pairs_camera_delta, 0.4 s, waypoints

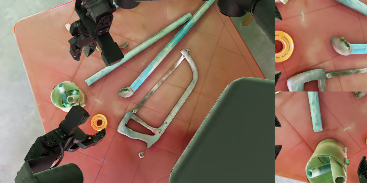R -184 -118 718, -34 31 89, -79 43 -45, 28. L -148 109 778, 37 -18 91, 75 64 -18, 79. Camera 836, 0 -28 -96

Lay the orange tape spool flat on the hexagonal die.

R: position x=+0 y=+0 z=+0 rotation rx=+0.1 ry=+0.0 rz=+0.0 grip=+1 | L: position x=+11 y=+0 z=+36 rotation rx=+0.2 ry=+0.5 rz=-0.2 grip=-10
